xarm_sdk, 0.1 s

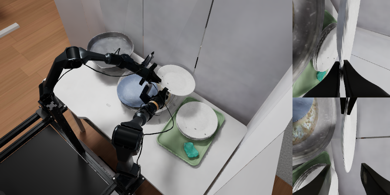R 393 -189 207, 88 14 -45, 46 -11 88, 41. L 460 -94 189, 38 -80 -46, 42 -29 86, 5. Camera -173 -561 1198, 42 37 -83, 66 -75 0
right.set_servo_cartesian([393.2, -188.6, 206.7, 116.9, -9.1, 94.2])
right.set_gripper_position(348)
left.set_servo_cartesian([459.6, -94.1, 188.6, 118.0, 13.3, 32.6])
left.set_gripper_position(43)

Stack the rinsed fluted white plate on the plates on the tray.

right.set_servo_cartesian([393.2, -188.6, 206.8, 116.8, -9.2, 94.2])
right.set_gripper_position(341)
left.set_servo_cartesian([451.8, -107.8, 196.2, 116.1, 13.3, 29.7])
left.set_gripper_position(0)
